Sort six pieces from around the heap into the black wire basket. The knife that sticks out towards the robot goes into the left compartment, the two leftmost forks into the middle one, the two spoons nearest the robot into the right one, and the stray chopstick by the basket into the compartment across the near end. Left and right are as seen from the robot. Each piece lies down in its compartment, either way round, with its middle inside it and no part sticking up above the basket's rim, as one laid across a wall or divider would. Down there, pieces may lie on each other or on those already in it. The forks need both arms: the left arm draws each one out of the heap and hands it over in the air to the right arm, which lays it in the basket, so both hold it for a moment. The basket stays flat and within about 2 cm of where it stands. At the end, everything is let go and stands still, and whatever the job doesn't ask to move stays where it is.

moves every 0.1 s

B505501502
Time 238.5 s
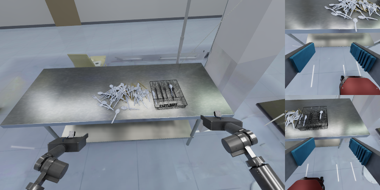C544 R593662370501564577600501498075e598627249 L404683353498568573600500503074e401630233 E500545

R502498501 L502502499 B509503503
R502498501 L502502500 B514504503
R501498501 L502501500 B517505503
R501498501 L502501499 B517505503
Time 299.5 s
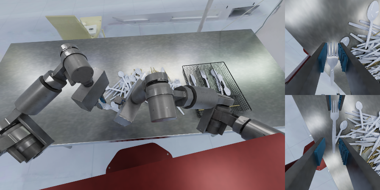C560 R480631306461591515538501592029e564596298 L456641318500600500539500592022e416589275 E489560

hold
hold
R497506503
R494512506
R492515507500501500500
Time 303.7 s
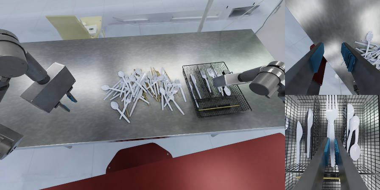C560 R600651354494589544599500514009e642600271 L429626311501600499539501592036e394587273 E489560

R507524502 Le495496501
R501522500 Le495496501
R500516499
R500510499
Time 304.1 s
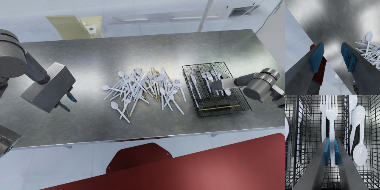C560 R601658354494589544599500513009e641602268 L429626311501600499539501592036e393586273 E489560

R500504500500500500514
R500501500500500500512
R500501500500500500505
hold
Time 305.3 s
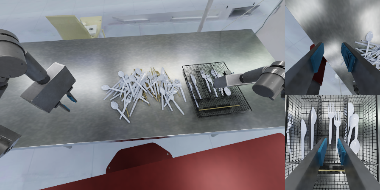C560 R598644349494590543599500514023e642600272 L429626311501600499539501592036e393586273 E489560

R486464480500500500506
R485467479500500500505
R489475484
R492482489e490505510
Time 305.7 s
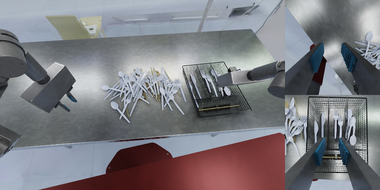C560 R593631341495590543599499514028e640598277 L429626311501600499539501592036e393586273 E489560

R496492495e492505505
R498499499
hold
hold
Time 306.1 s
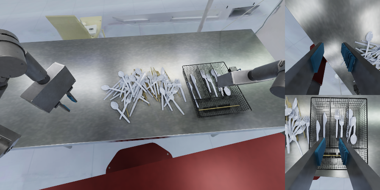C560 R592630340494590543599500514028e638600278 L429626311501600499539501592036e393586273 E489560

hold
hold
hold
hold
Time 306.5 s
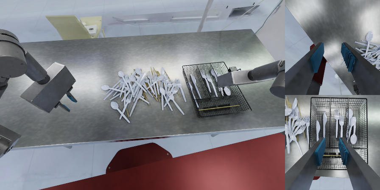C560 R592630340494590543599500514028e638600278 L429626311501600499539501592036e393586273 E489560

hold
hold
hold
hold
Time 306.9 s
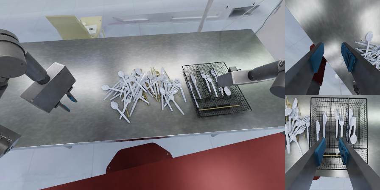C560 R592630340494590543599500514028e638600278 L429626311501600499539501592036e393586273 E489560

hold
hold
hold
hold
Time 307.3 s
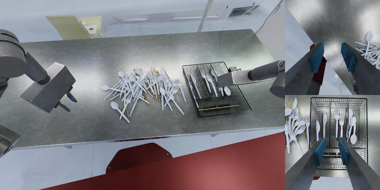C560 R592630340494590543599500514028e638600278 L429626311501600499539501592036e393586273 E489560

done
